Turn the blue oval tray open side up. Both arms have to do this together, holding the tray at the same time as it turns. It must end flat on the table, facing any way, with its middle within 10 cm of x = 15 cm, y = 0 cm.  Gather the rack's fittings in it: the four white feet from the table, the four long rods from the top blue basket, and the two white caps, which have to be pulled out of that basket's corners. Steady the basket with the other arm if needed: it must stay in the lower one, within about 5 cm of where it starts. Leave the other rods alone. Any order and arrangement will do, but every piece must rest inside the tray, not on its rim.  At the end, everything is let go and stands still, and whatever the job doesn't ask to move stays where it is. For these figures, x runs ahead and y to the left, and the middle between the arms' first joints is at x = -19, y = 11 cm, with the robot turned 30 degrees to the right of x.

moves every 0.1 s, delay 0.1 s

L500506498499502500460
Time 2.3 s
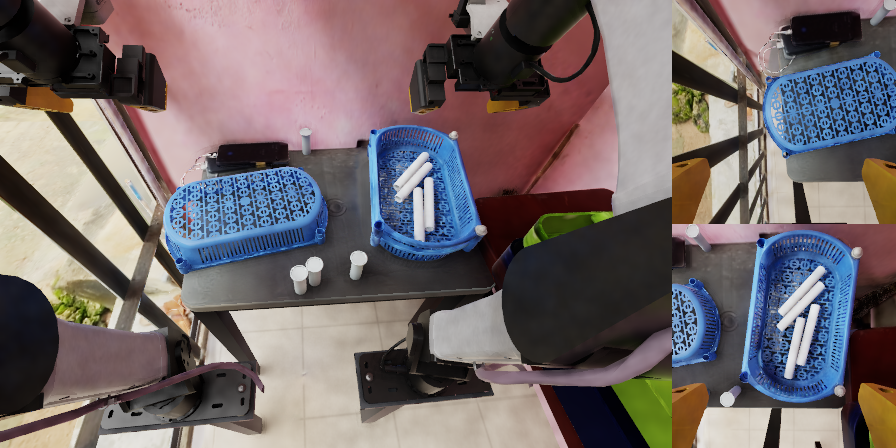C553 R546558348495589546599500511094 L435557336496587548600501508094

L500513496498503500460
L499536488496509501467
L498551481496514501485
L499564473494519501493
L501569473494523501500
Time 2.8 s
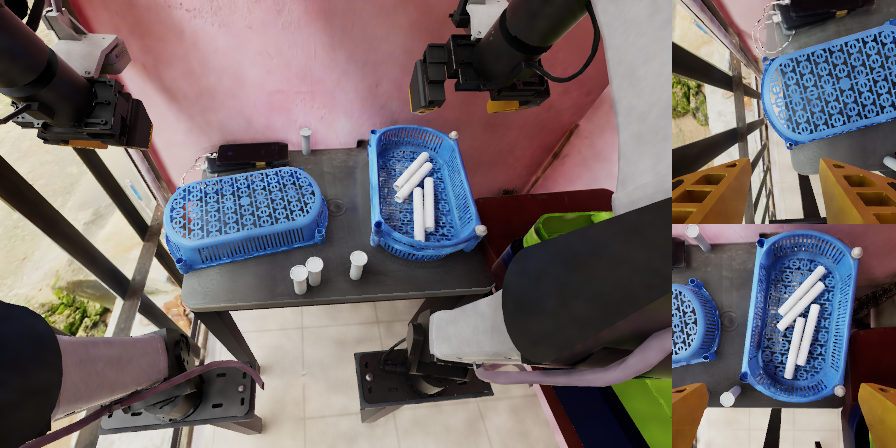C553 R546558348495589546599500511094 L433571331498591541600501501041

L502572474493525501500
L502572474493526501500
L502568476494525501500
L502564477495524501500
L502543485498519500500
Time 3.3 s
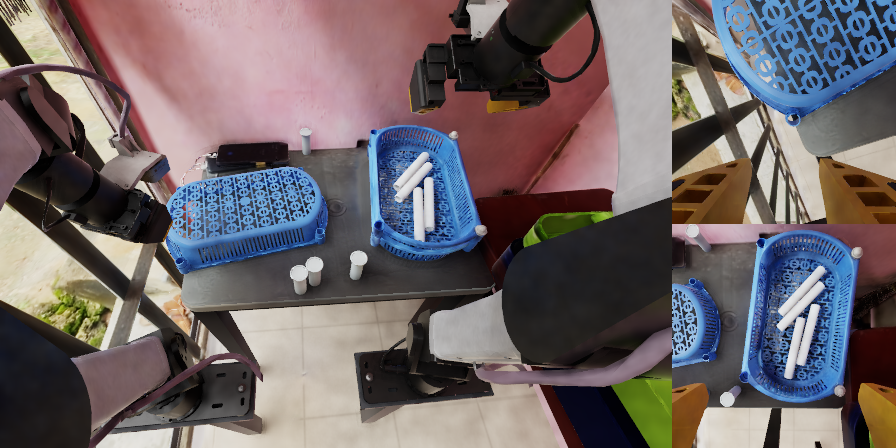C553 R546558348495589546599500511094 L432604319507596527597500475041

L503525491500514500500
L502509499502509499500
L502504501502505499500
L502501502502503498500
L502501502502502498500
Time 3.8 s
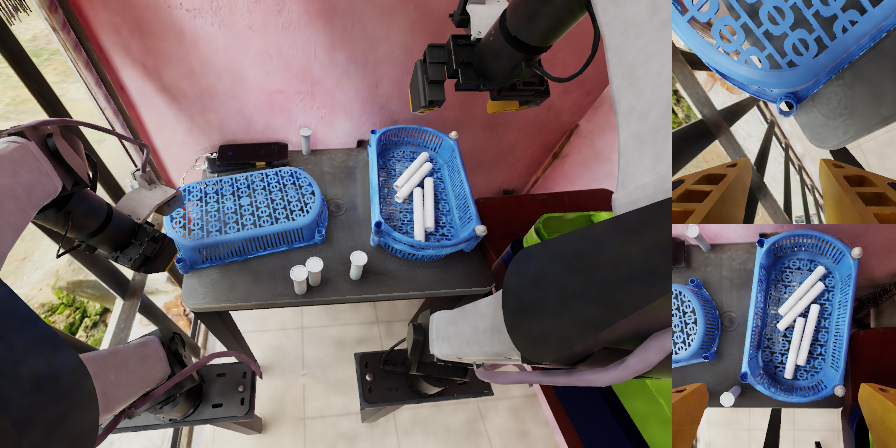C553 R546558348495589546599500511094 L432612316509597523592500461041

L502501502502501498500
L502501502502500498500
L502500502
hold
hold
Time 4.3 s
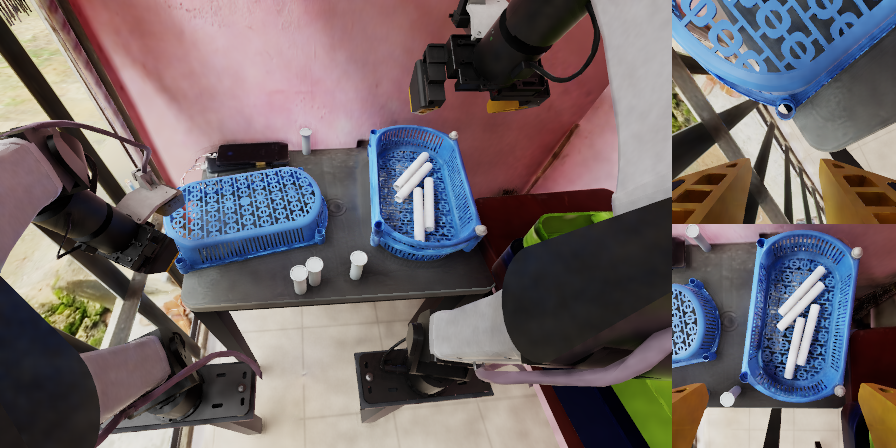C553 R546558348495589546599500511094 L433613316511597524592500461041

hold
hold
hold
L500504501
L500507502
L502518504
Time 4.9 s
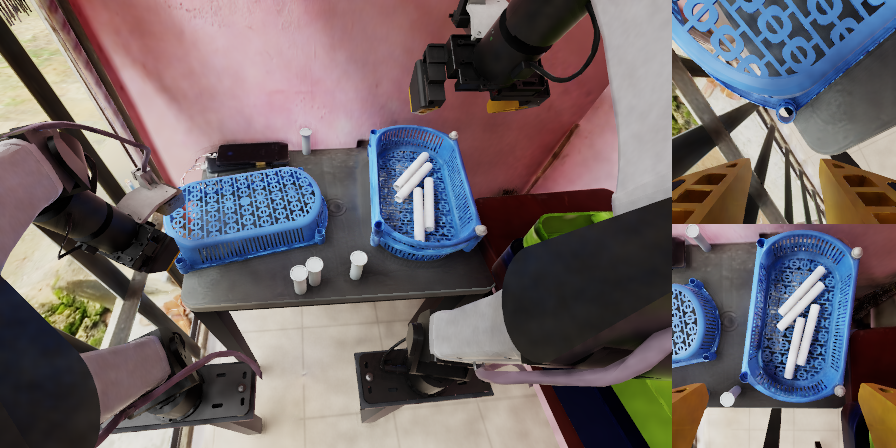C553 R546558348495589546599500511094 L433613317511596525592500461041

L504527506
L507535506
L509537506497500498500
L508533505497500499500
L508529504497499499500
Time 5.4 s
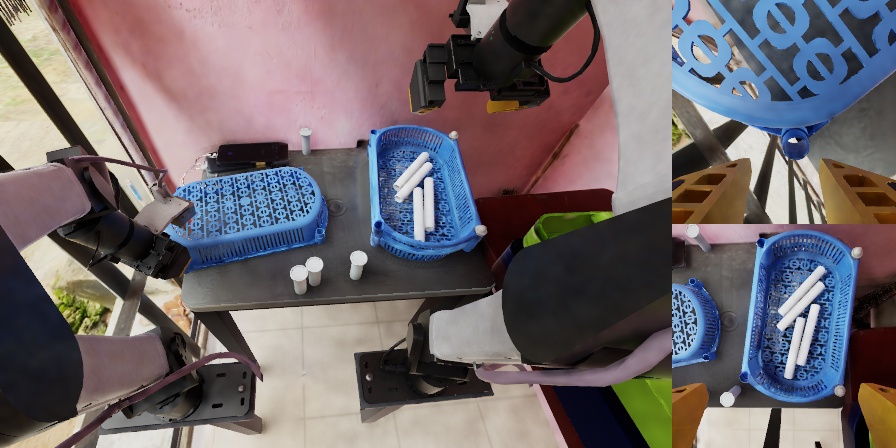C553 R546558348495589546599500511094 L433627321511596526592501460041

L506519502
L505512500497499499500
L503505500
L503502500
L503501500
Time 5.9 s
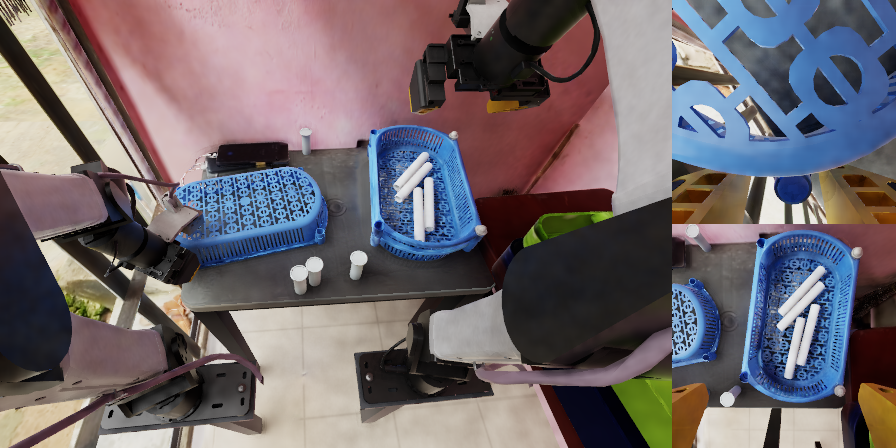C553 R546558348495589546599500511094 L434632321512596525592499461041

L503501500
L503501500
hold
hold
hold
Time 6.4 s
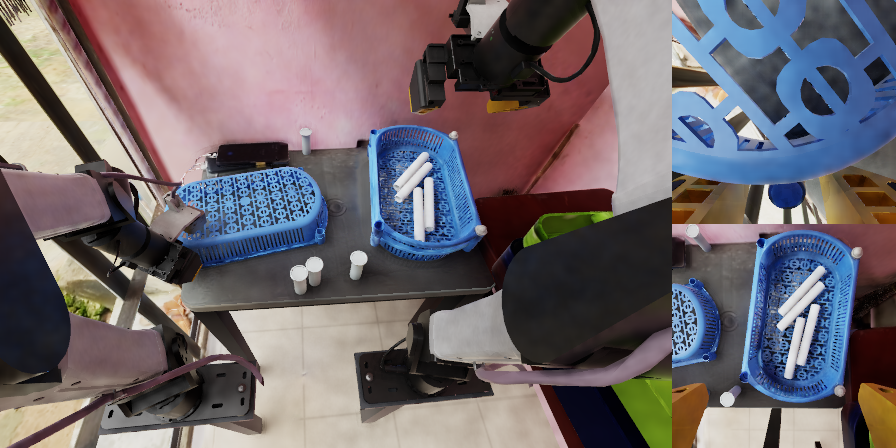C553 R546558348495589546599500511094 L435632321512596525592498461041

hold
hold
R496503500504496503460 L499501500500500501460
R491506500507492506460 L499501500500500501460
R480512498516482512468 L500501499500500501480
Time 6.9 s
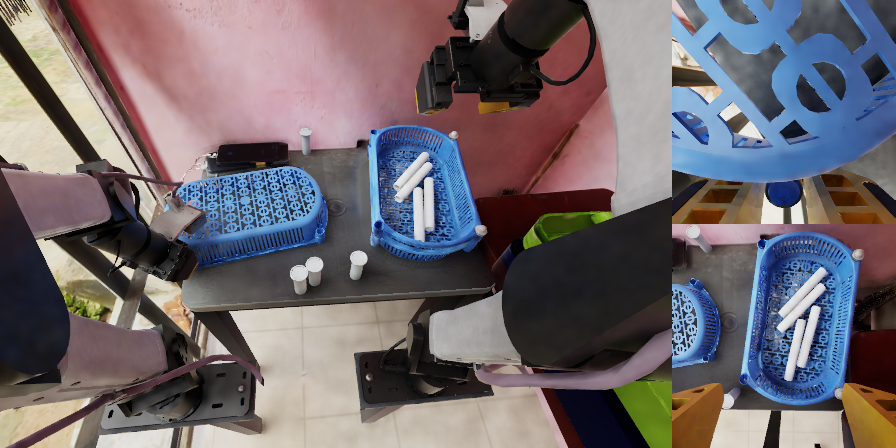C553 R546561349493588548599501513055 L435632322512596525592499461022

R470514495524473518487 L499501499500500501479
R460517491528464523494 L499494499500500501479
R451518491531458526500 L499487499
R446518491532454527500 L499468500
R444517488533453529500 L498449504
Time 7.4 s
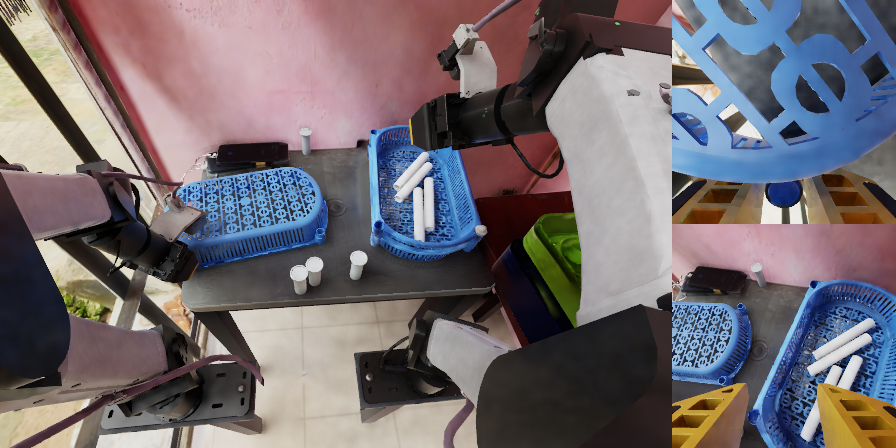C553 R536572350454560566586512550042 L436630319513597521592496461022

R447511486533455528500 L498432511505498502490
R451508483531457528500 L499421518509497503490
R459504483524464524500 L507416518511493502490
R464505481515470521500 L513416514511490502490
R467503483506477517500 L517420511510487501490
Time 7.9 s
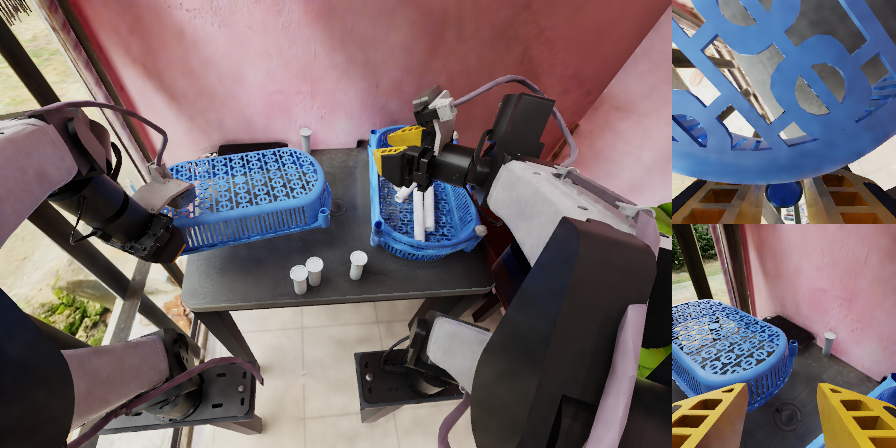C553 R522578351418518554554496584042 L438608317510598516593496464022

R470505486497481515500 L517423509509485500490
R470507492489487512500 L514437509509487500490
R470508498484492510500 L510450508508488500490
R470506503485496507500 L505467506507492499490
R473504509488500504500 L502477506507494499490
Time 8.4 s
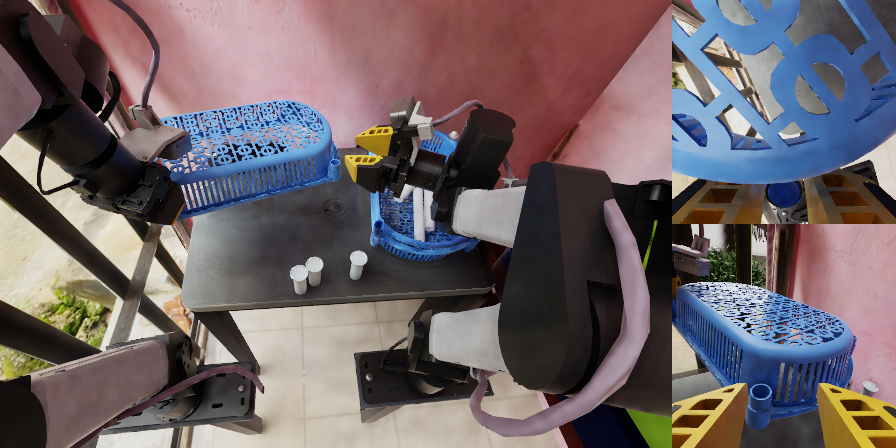C553 R508578349406502535534493594042 L444586318506598520597499476022

R480504510491502502500 L501483506506497499490
R486501510495503501500 L502484506506498499490
R493498509498503501500 L502484506506499499490
R497496507499503501500 L502484506506500499490
R498496506 L502487505505500499490
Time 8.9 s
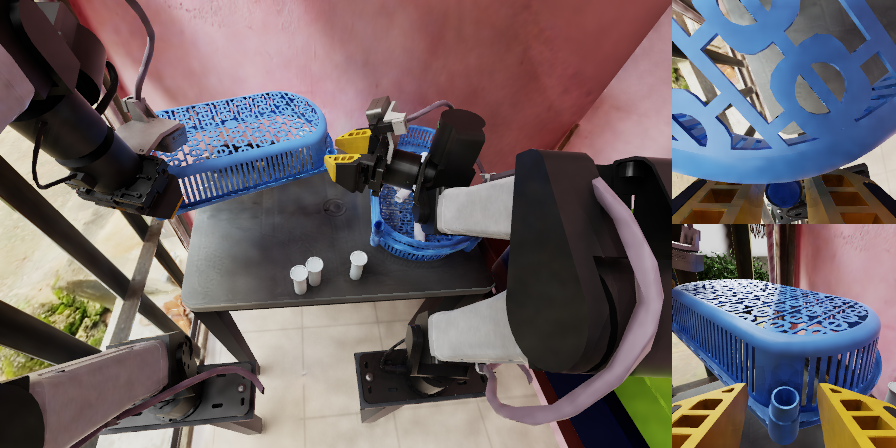C553 R503580350406503535535500594042 L444585318505597522598500479022

R498496504 L503492502504501499490
R498496503 L503496500
R498496503 L503497500
R498496503 L503498500
R499496502
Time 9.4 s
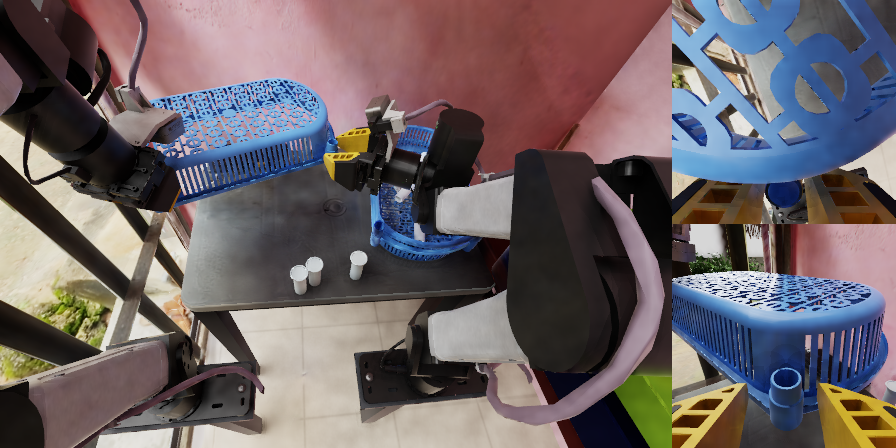C553 R503580351407503536536501593042 L444582319505597525598500479022

R500496502
R500496502
R500496502
R500497501
hold
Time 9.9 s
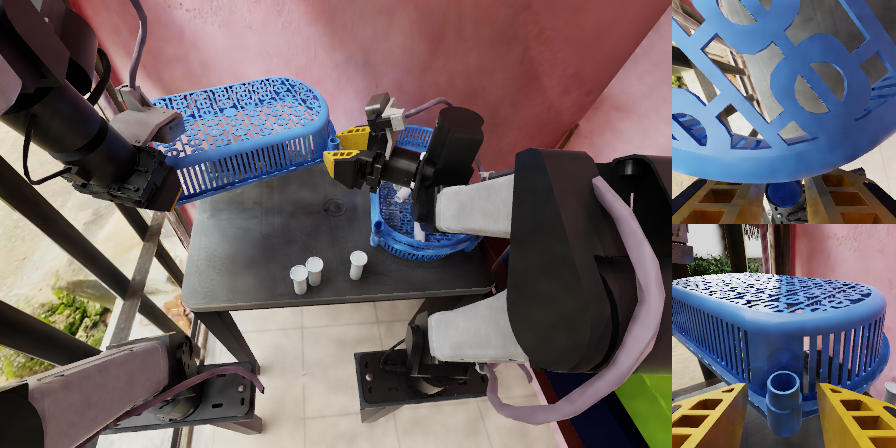C553 R502580351407503537537501593042 L444582319506596526598500479022

hold
hold
R500500500500499500460 L499500500500500500506
R500500500500500500460 L499501500
R499500500500499500479
R500500500500500500479
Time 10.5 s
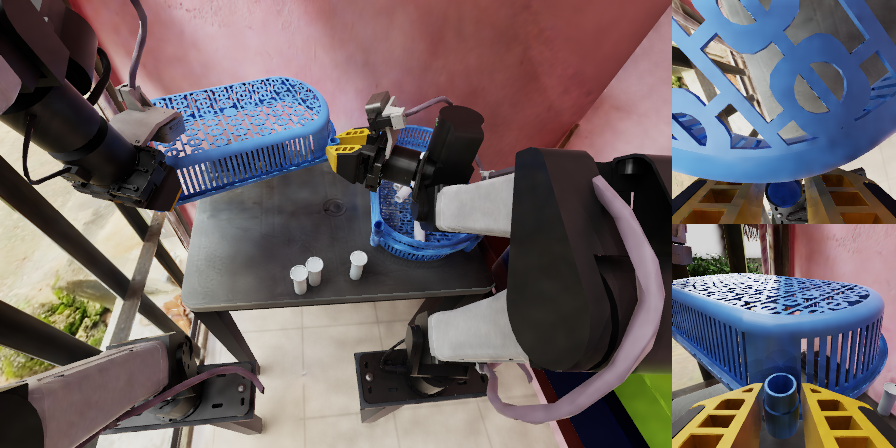C553 R503579352407503537537501593022 L444582319506596526598500479022

R500501500497499500479 L500498501
R500502501495500501490 L500494502501500499500
R501503503488500501490 L500487505503499498500
R501506505482500502490 L501481508504499496500
R502506506479500502490 L503477513505499495500
R502505507477500502490 L503475518506498493500
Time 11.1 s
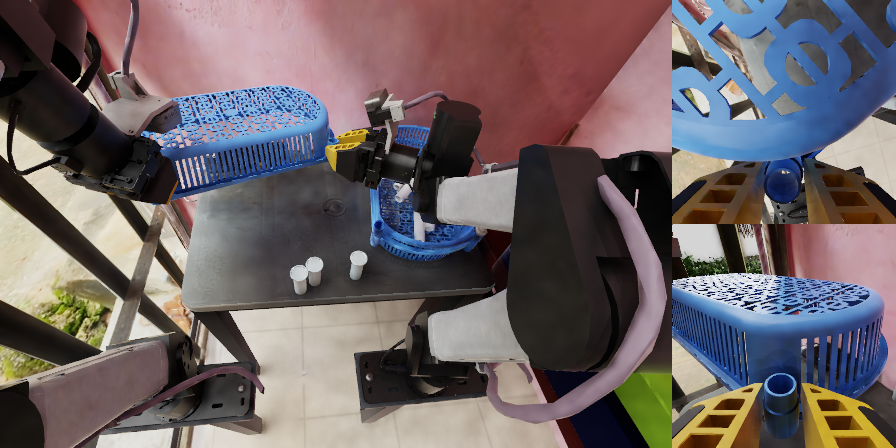C553 R502580353407507535536515592022 L445577320506596529597501477022

R503507508474501503490 L504474522506497492500
R503507509474501503490 L504475524507496492500
R503508508474501503490 L505476527507495491500
R503508508474501503490 L505477528506494491500
R503507508474501503490 L505478532506493491500
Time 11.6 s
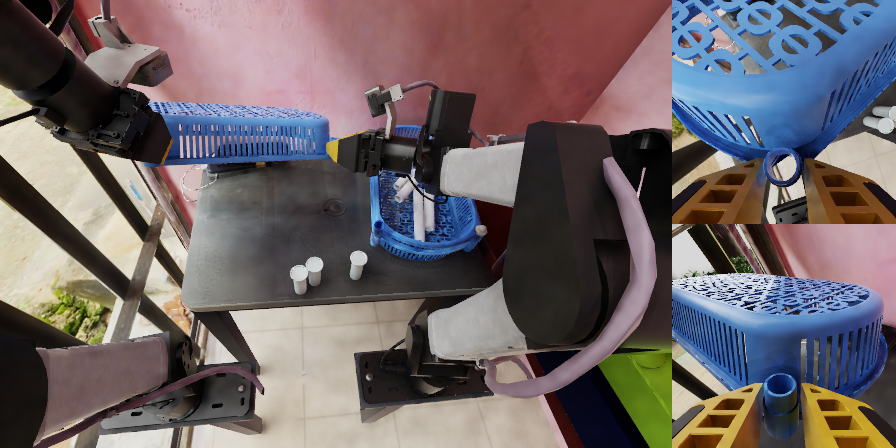C553 R503583356406516531535548581022 L445566327510592537597499476022

R503506509474500503490 L506480533506493491500
R504505509475500503490 L506482535505493492500
R504504509476500503490 L506483538505493493500
R503504509477501503490 L506486539505494494500
R503504509478501503490 L505489539505494495500
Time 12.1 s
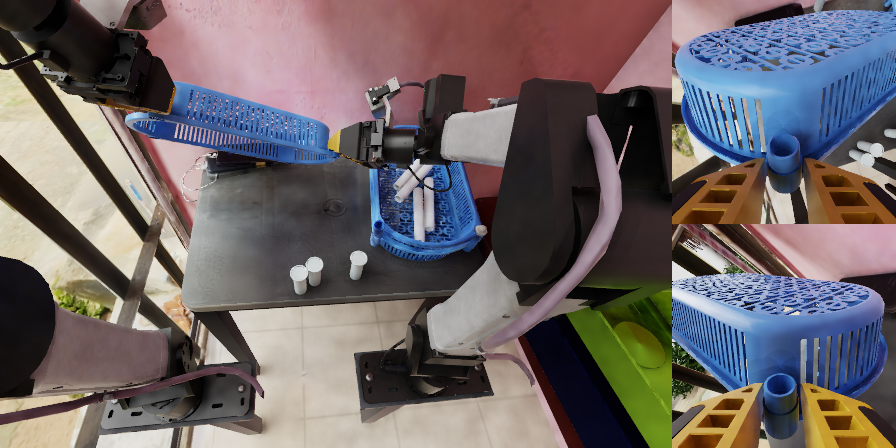C553 R503586360406524523533575557022 L447557340515588546598493482022

R502503506482501502490 L504493531504495496500
R502502504487500502490 L503497524502496497500
R502500502493500501490 L503500515501497498500
R502500501497500501490 L502502510
L502504507
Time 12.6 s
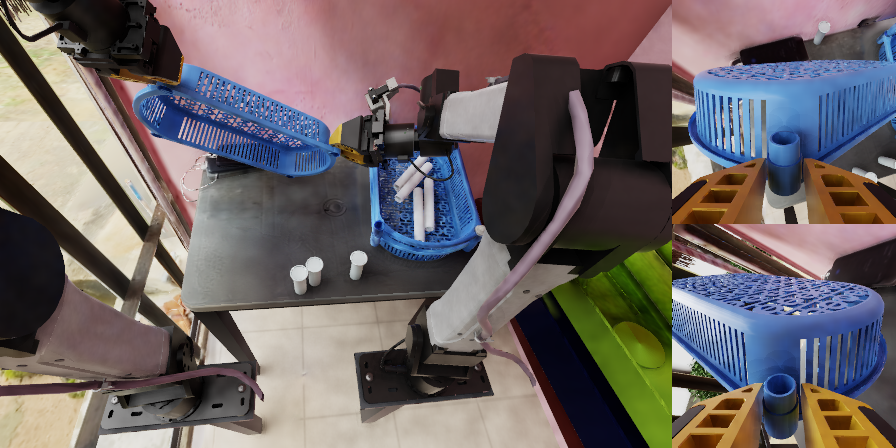C553 R504587362405526519532586540022 L447554349516584552598491485021

L502504506
L502504506
L502504506
L501504505
L500504503
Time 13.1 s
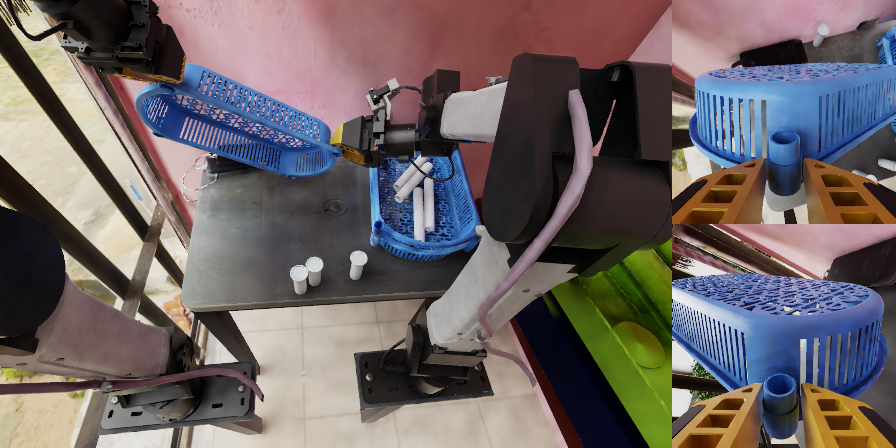C553 R504587363405526519532586539022 L448554350516584552598491485021

R499498499 L500503502
R499497499 L499502501
R499498499 L499502501
R499498499 L499502501
R499497499 L499502500
R499497499
R499497498
R499497499
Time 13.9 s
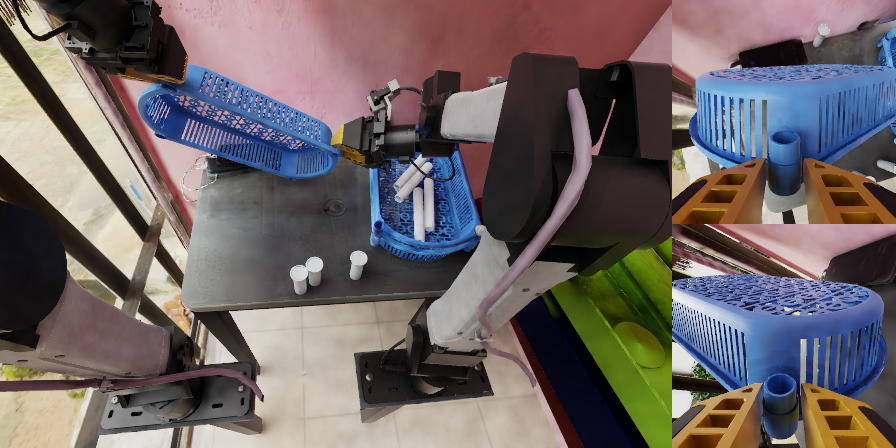C553 R504588363406527519532587538022 L448555351516584552598490486021

R499497499 L500501500499499500540
R499497499 L500502500499500500540
R499495499 L498492496500502501536
R499492500 L496481492501503503516
R498485502 L494471482506502499508
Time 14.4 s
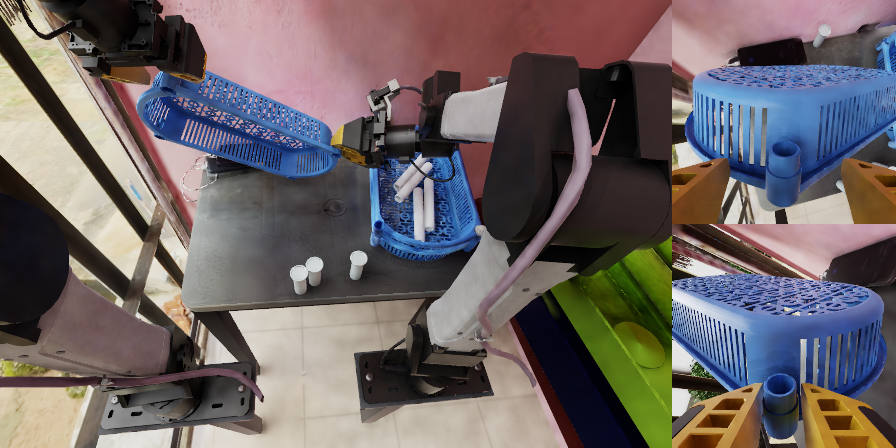C553 R504587362406527519532586539022 L448553350516585550599487490075

R498478504 L493467475511501494500
R498471505 L493475463520497484500
R498466506 L498479454529495477500
R498459506 L507486452533494470500
R498456507 L515490460534496464500
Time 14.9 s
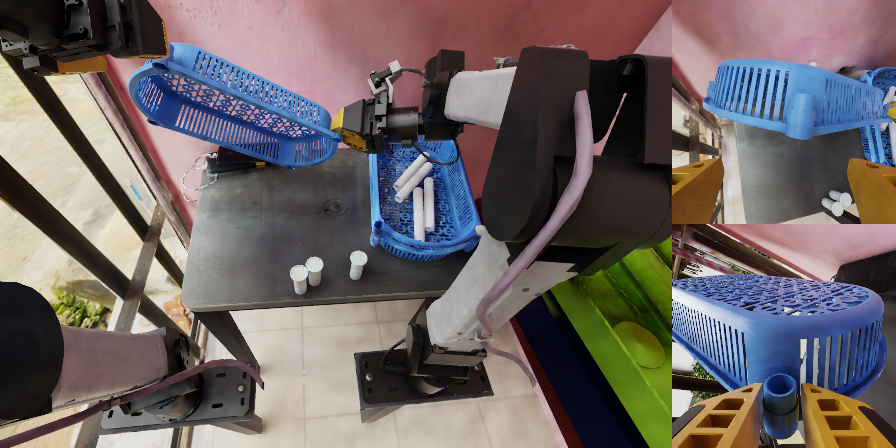C553 R504578365405527518532586539022 L443543339522560577596472495076

R498458506501501502490 L520494478530498463500
R498462505 L523496490525500463500
R498469503 L524498500520500463500
R498472502 L519503507515498462500
R499475502 L517508514514496460500
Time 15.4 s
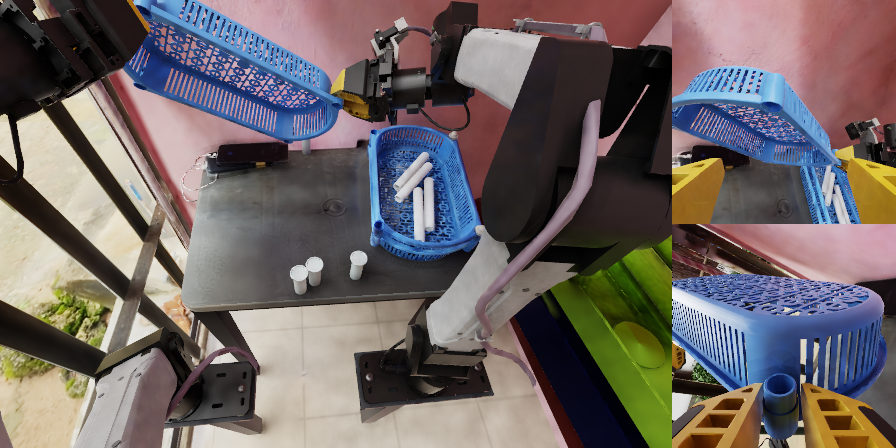C553 R503565368405525519531585542022 L451533336533503594581449473076

R499478502 L509512521513492458500
R499482502 L502515528511488460500
R499485503 L496514532509484463500
R499491502 L493514537504483474500
R499496503 L492517539498483483500
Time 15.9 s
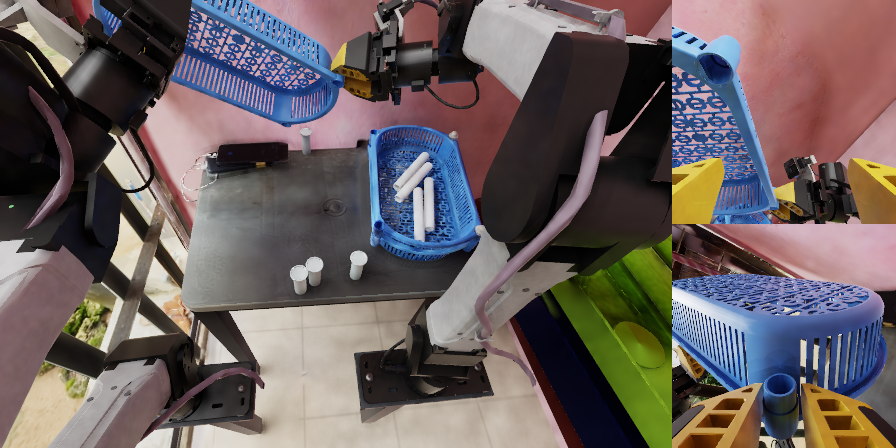C553 R503557368405525520531585543022 L462530343532467589554429455076

R499500502496500501490 L492514537496485492500
R499502502496500500490 L495508532497487497500
R499502503497500500490 L495497527500489500500
R499502503 L495485523503491502500
R500502502 L494485517503492503500
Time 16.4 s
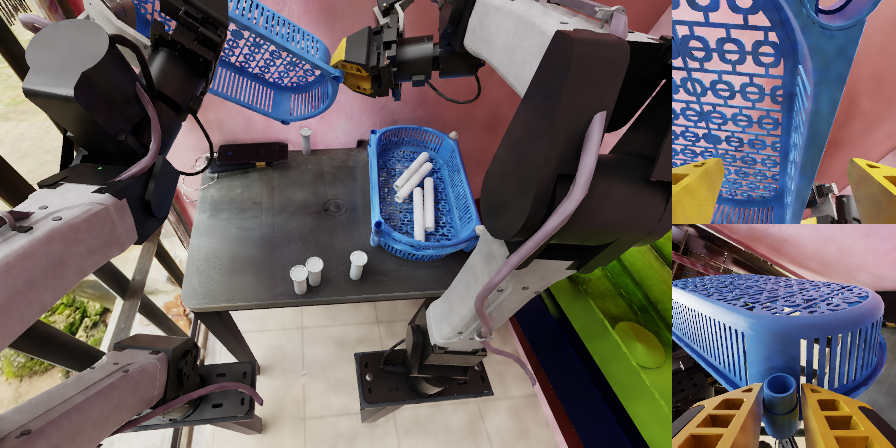C553 R503556369405525519531585542022 L464536359520470593548420464076

R500502501 L494488512503493503500
L494490505503494504500
L494492502503494504500
L494493500502495504500
L494494500502495504500
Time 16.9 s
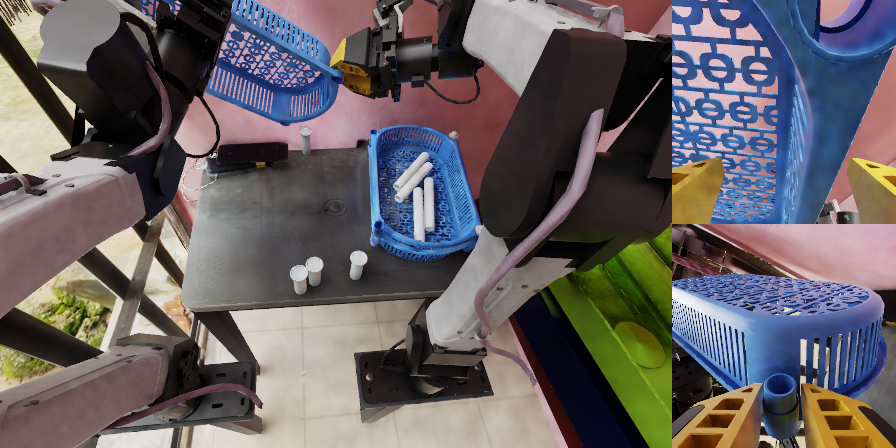C553 R503557369405525519531586541022 L464534363518469593548420464076

L495494499502495504500
L495495499502495504500
L495496499502495504500
L497497499501497503500
L498498499501498502500
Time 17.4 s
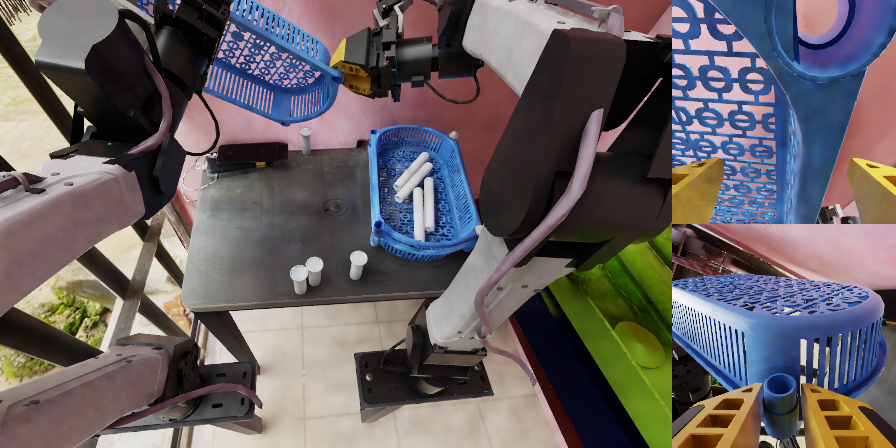C553 R503557369405525519531586541022 L463533363516468593551422465076

L499498499
hold
hold
hold
hold
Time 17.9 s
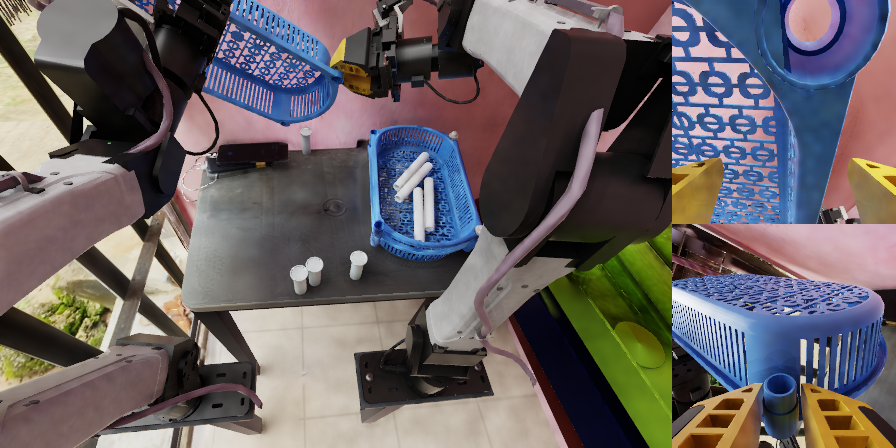C553 R503557369405525519531586541022 L462532363515468593553423465076

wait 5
L500500500500500500460
L500500500500500500460
L500500500500500500460
L500500500500500500463
L500500500500500500474
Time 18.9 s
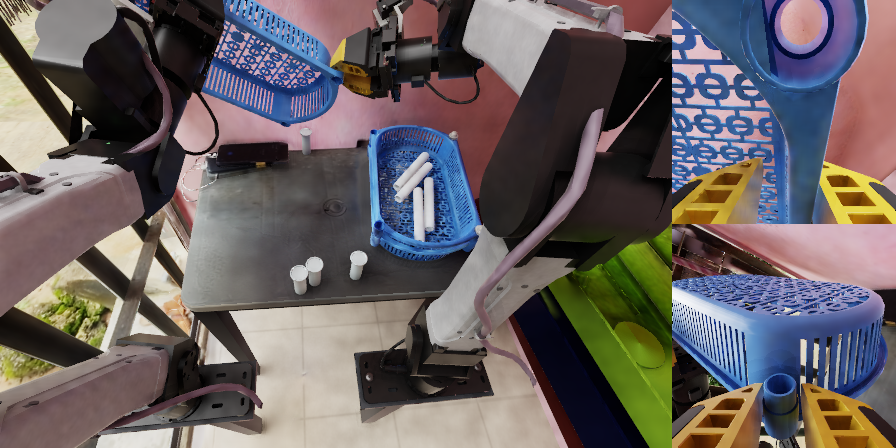C553 R503557369405526519531585541022 L463532363515467593552422464019

R501498499 L499501502499500501489
R499502497494501500490 L497506503496500500490
R498505496491501499490 L494510504493500499490
R493512492483501495490 L487522506486500495490
R488517490477501491490 L480531509480500492490
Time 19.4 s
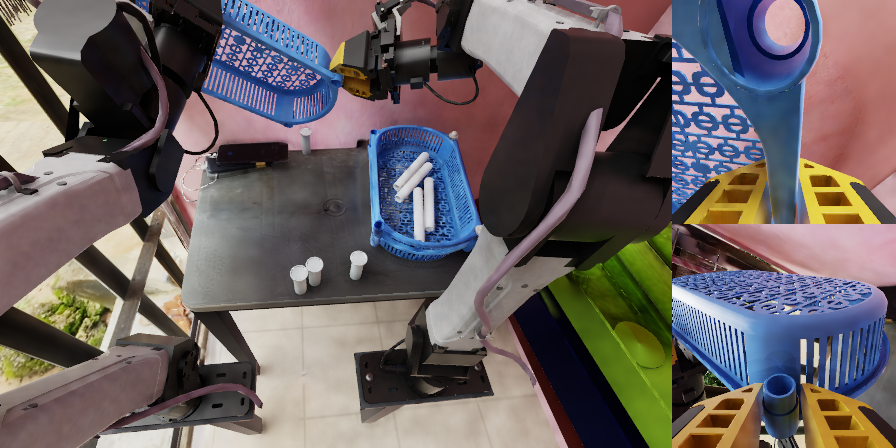C553 R502559368406530518534587536022 L462535364515475596549418471011

R484520490473501489490 L474539511475501489490
R483521491472502488490 L472543512474501488490
R481523493471503487490 L472548513473502488490
R482524496470504486490 L474552515472503487490
R482526498470504486490 L475555515472503487490
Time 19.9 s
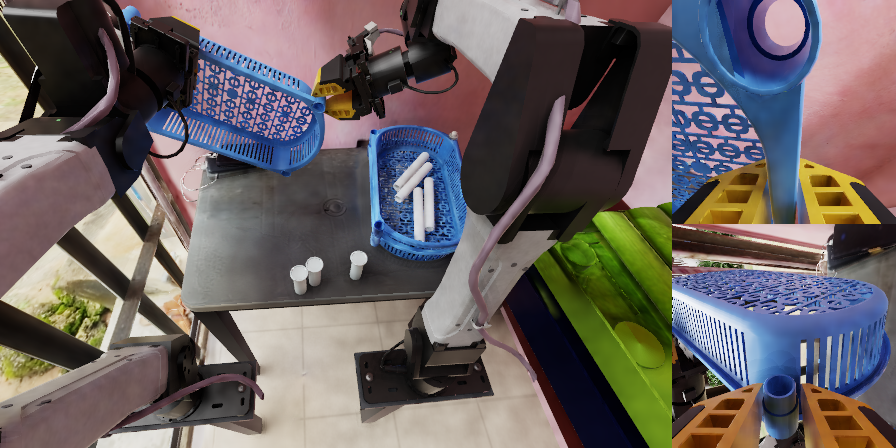C553 R495569364412548503548588505022 L452551367513507599535406502011

R483525500472504487490 L477555514474503487490
R487519501478504489490 L483543510480503490490
R490513501484504492490 L488533507486502492490
R495505501491504495490 L494517504493502496490
R498501501494503497490 L497509502496501498490
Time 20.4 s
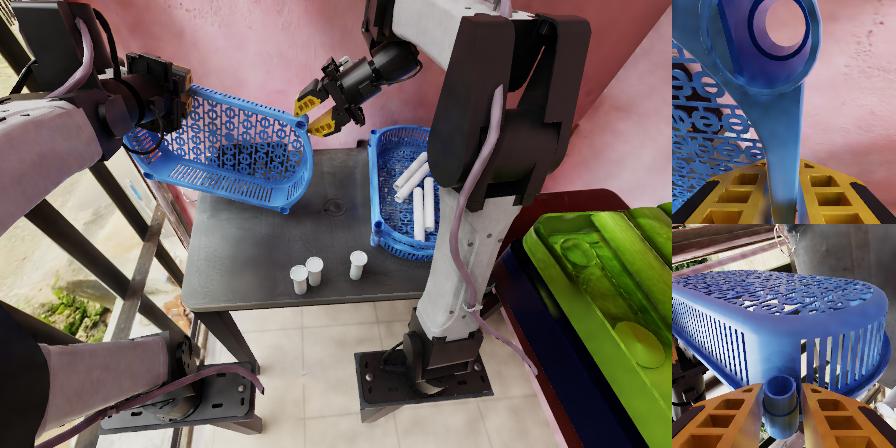C553 R489578363420559488560577479022 L443569371517534592521407531011

R500499501496503498490 L499505501
R500500502496503499490 L499505501
R500501501496503499490 L499506501
R500501501496503499490 L499506501
R500501501496502499490 L499505501
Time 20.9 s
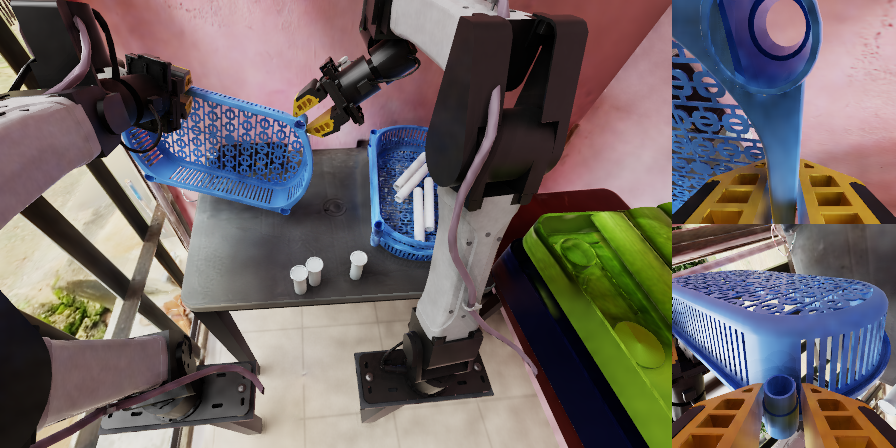C553 R489578363421560488561576477022 L443569371518536592519407532011

R500500501497502499490 L499504500
R500500501497502500490 L499502500
R500499500498502500490
hold
hold
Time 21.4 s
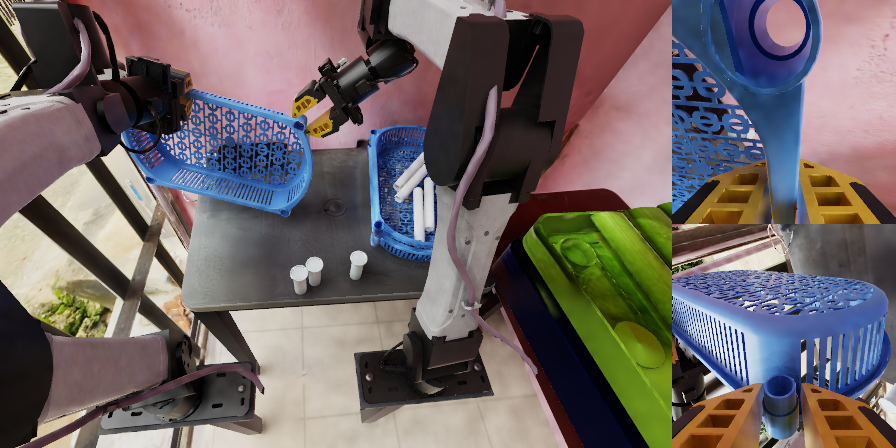C553 R489578363421560487561575476022 L443570372519537591519408533011

hold
R500499500499501500540
R500499500499501501540
R508493501501499500534 L503497500
R517490502506496499506 L505494500
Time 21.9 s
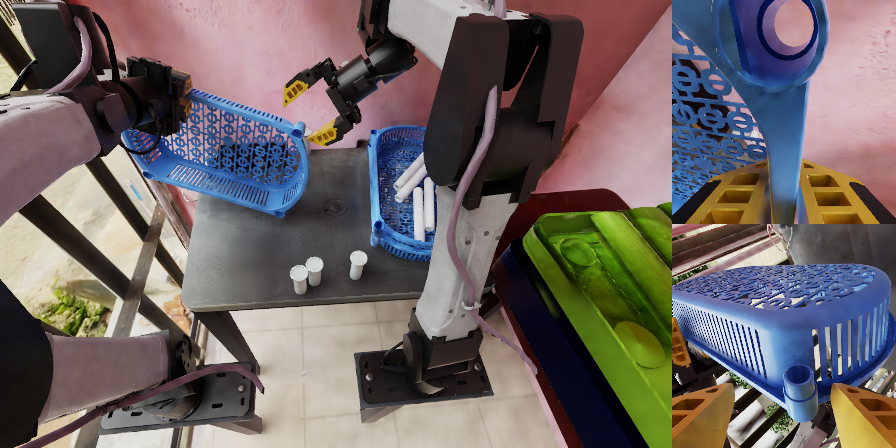C553 R488577363420558486559573467061 L443571371518537591522408533010

R529481498513495496500 L510488500500498497491
R536478494519495493500 L514480501500497497491
R533475475531495483500 L520467501501496497491
R528469456543496475500 L522457501503495497491
R530467448550498468500 L524451501503493497491
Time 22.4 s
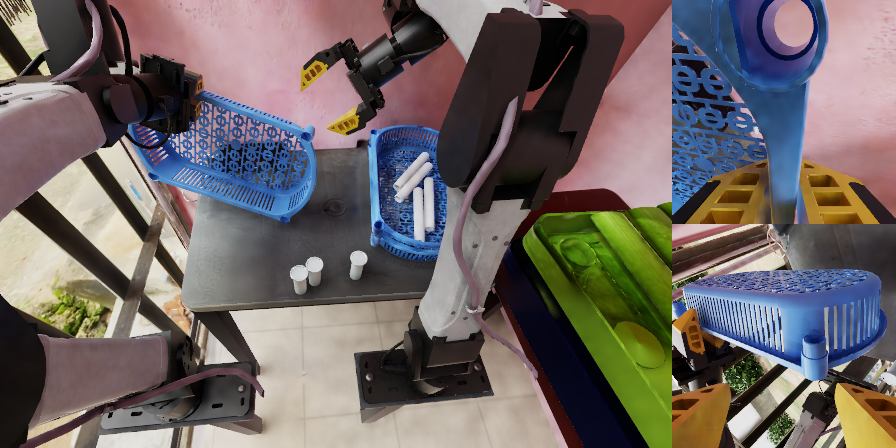C553 R497567360423564495562573472065 L448570371520542588525411537010

R532476452549500464500 L525448500503492497491
R541497478546504461500 L524448500503491496491
R549513500543508458500 L522450500503491496491
R551523512543510456500 L517457500503490495491
R550524513544510454500 L514464502502490495491
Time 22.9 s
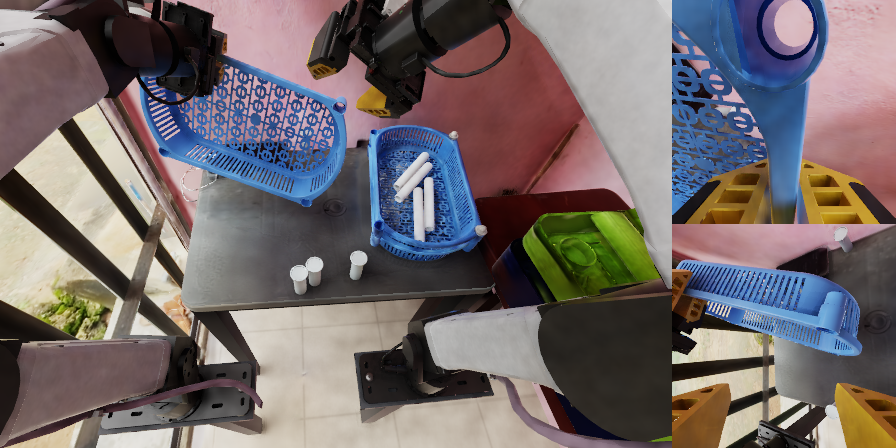C553 R507552346450569552585552513065 L462552371518543589527411537010

R546525511544511453500 L509476503500491495491
R544526510544513453500 L506482503500492495491
R537530513536514457500 L502487503501493495491
R531532516528515460500 L501489502501494495491
R522530523516513467500 L500491501501495494491
